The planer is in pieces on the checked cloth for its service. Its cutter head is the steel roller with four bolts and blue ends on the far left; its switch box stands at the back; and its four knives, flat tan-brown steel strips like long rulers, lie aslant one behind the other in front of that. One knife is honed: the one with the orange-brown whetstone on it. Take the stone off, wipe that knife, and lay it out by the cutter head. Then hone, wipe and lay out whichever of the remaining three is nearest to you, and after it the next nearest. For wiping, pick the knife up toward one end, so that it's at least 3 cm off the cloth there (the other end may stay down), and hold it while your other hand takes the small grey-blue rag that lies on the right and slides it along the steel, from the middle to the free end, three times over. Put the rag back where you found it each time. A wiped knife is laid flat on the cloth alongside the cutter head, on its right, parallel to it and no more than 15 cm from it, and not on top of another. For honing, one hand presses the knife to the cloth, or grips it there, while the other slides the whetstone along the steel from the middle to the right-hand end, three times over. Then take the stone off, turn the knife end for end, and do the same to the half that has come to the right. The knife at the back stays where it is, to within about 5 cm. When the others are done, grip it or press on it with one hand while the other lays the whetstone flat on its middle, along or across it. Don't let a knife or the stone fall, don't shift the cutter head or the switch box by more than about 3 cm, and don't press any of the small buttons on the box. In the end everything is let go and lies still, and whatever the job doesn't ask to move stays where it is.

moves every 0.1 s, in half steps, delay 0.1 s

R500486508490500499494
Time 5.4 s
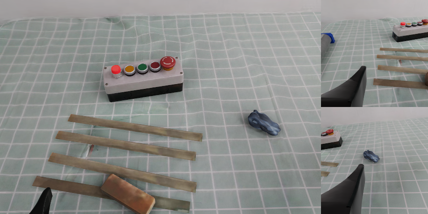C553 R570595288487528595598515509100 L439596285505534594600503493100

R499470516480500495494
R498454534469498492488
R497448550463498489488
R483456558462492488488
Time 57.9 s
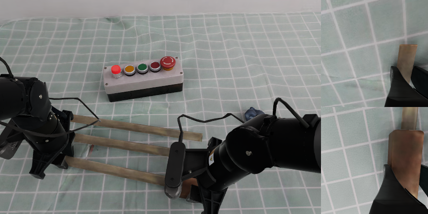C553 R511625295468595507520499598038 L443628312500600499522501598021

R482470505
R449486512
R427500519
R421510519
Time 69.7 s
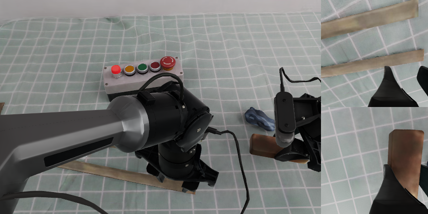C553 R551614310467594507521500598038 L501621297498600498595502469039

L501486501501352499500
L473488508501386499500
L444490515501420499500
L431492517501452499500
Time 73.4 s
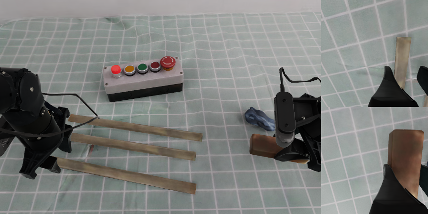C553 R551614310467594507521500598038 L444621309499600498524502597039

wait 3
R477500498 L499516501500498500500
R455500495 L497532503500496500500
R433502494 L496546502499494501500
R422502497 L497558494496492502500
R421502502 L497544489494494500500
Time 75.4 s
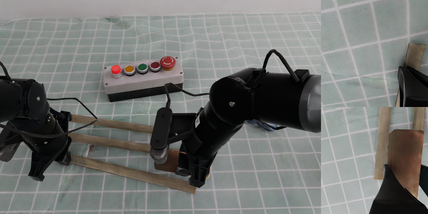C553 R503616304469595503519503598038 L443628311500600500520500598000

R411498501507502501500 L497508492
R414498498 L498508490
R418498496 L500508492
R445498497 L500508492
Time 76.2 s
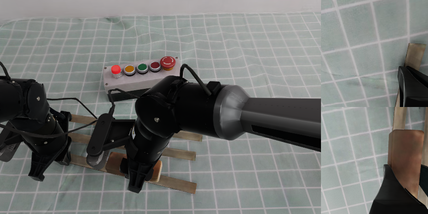C553 R480618303469595505521501598038 L443628311500600500520500598000

R469500503 L498508493
R473500505 L498508493
R476500505 L498508493
R477498503 L498508493
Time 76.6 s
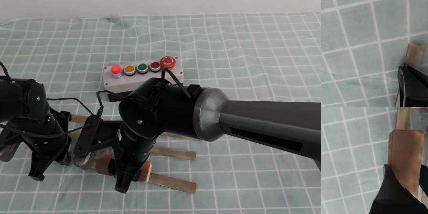C553 R476619303470595505521501598038 L443628311500600500520500598000

R477498503 L498508493
R477498503 L500508492
R479498505 L500508492
R484498502 L498508493
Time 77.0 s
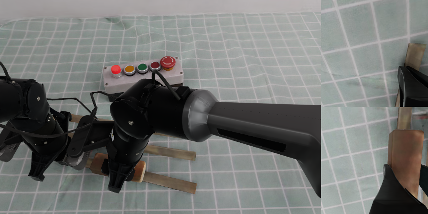C553 R473620304470595505521501598038 L443628311500600500520500598000

R490494502 L497508492
R493494502 L497508492
R493492502 L498508493
R493492502 L500508492
R493492502 L500508492
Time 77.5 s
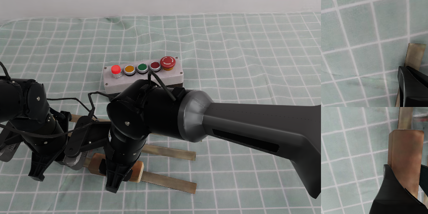C553 R472620304470595505521501598038 L443628311500600500520500598000

R494494500 L498508493
R496496502 L498508493
R499496501 L498508493
R499496501 L500508492
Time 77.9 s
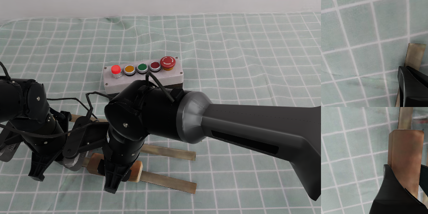C553 R472620304470595506520500598038 L443628311500600500520500598000

L500508492
L497508492
L497508492
L498508493
L500508492
L500500492
L498492493
L497494492497500500536
L498494493497500500536
L500494494497502500525
L500496500500502500506
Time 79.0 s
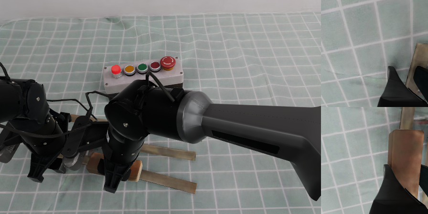C553 R471619304470595506520500598038 L443627310500600499520501598032

L500496500
L499494501
L500496500
L501478501
L500462503
L502456516500504500507
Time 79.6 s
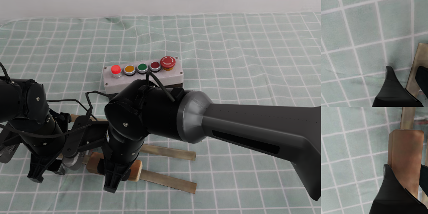C553 R471619304470595506520500598038 L443627309500600498520502598034

L505456532503508500507
L505466530504508498500
L503480520
L502488510
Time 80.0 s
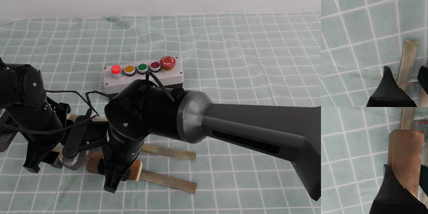C553 R471619304470595507520500598038 L444622312500600498523502597041

L502490510
L502490510
L502490510
L502494507
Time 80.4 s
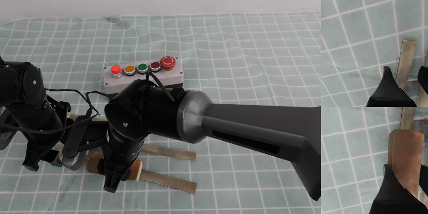C553 R471619304470595507520500598038 L444621313500600498524502597041

L502496504
hold
hold
hold
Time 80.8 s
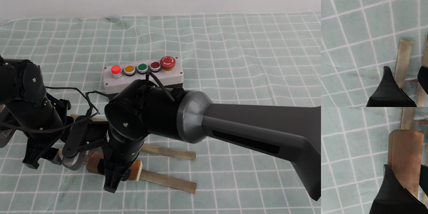C553 R471619304470595507520500598038 L444621313500600498524502597041

hold
L502512504500500500494
L503522508500500500494
L503528511
L505522513
L503518511
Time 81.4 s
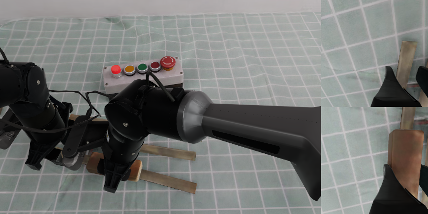C553 R471619304470595507520500598038 L444624314500600496524504597036

L503518506
L502518504
L501520501
L503524497
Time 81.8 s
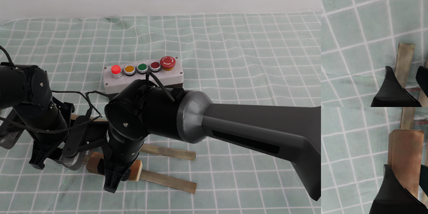C553 R471619304470595507520500598038 L444626315500600498524502597036

L501522496
L501516496
L501510496
L501508496
